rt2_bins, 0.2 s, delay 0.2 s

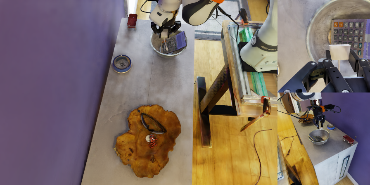R 457 -49 136, -1 -14 -99, -99 -11 3, 36. Camera 531 664 899, 3 -45 -89, -100 -8 0

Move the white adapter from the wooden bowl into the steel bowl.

0 128 124 125 128 128 130 255
